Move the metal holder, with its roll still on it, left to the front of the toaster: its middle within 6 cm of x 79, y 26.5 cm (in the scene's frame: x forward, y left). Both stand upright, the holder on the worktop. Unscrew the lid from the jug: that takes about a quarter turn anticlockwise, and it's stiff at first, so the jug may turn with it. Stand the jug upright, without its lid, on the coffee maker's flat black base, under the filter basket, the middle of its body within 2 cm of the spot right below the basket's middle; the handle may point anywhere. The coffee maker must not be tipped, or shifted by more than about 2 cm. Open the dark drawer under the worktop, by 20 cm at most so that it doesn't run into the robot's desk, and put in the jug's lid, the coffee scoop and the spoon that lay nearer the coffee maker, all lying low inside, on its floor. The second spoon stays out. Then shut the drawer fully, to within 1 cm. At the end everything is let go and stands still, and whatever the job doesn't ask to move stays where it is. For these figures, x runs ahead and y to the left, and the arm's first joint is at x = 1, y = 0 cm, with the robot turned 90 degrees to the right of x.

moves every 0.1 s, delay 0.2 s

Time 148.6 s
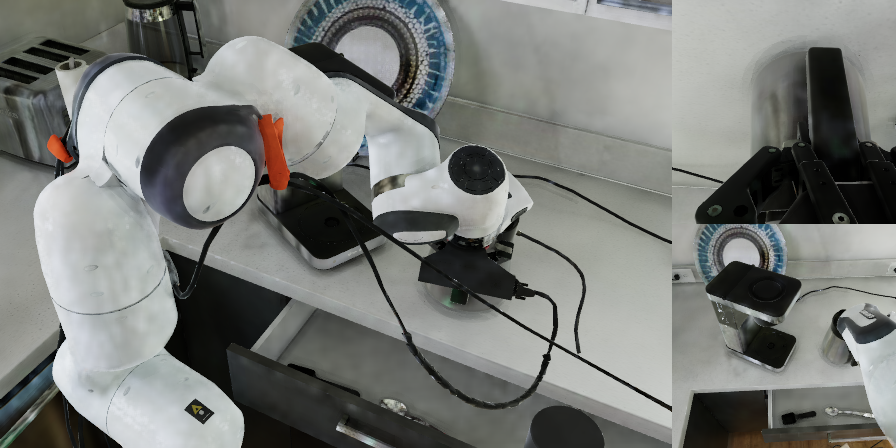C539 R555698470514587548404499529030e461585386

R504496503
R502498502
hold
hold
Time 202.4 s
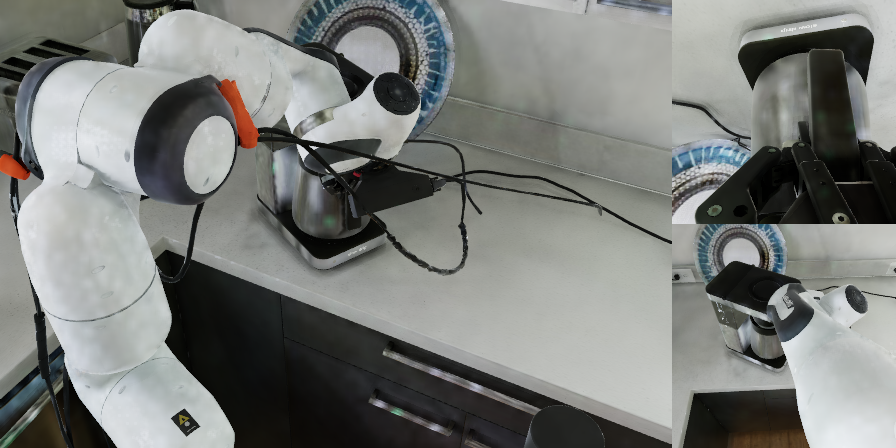C539 R504688507482584551408504462030e452584388

R501502501
R501501502
R501501502
R501501502
R501501502
R501502502
R501503502
R501505502
R501506502
R501507502
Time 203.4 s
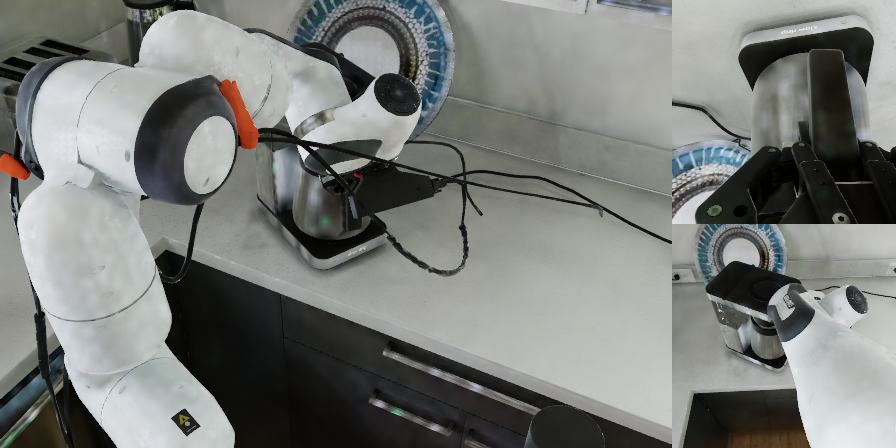C539 R504688507482584551407503462030e452584388

R501508501
R501507501
R501506501
R501504501501499500527
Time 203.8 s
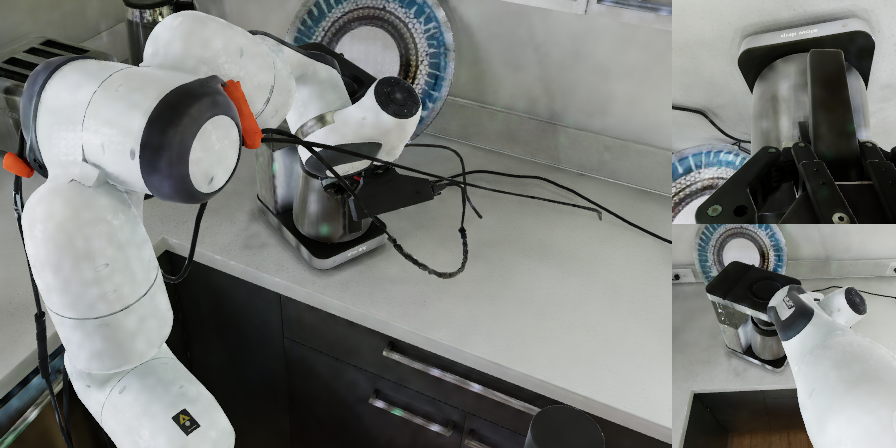C539 R504690507482585550407503462030e452584389

R501504501501499500527
R501504501501499500527
R499505500500499500520
R499503494500499500512
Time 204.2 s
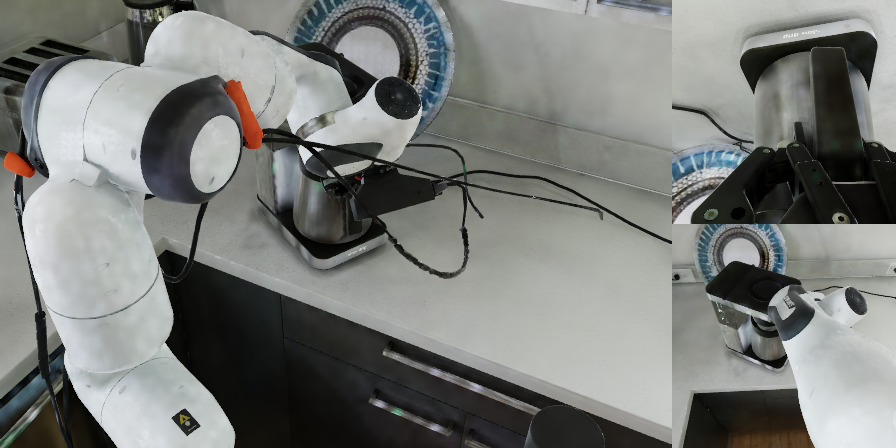C539 R505690507483585551407504463041e453584389

R501501488
R505490478
R507480468
R509470457498499501508
